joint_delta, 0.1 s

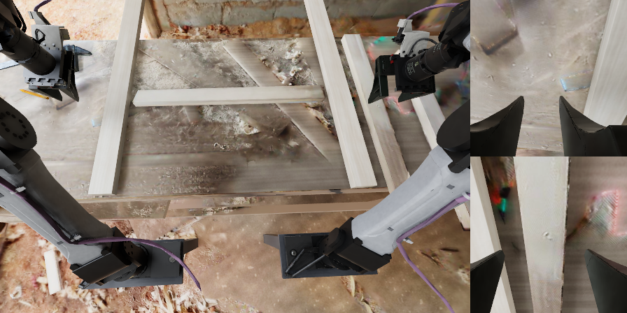R joints -30 124 102 -53 -9 -30, 395 -447 70, 30 0 -95, 2 -100 1, 86. L joints 24 129 114 -62 0 24, 416 430 82, 20 9 -97, 0 -100 -9, 38. Camera 59 5 566, 33 -3 -94, -4 -100 2

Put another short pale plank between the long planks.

R500510479529493491501 L500500500500500500501
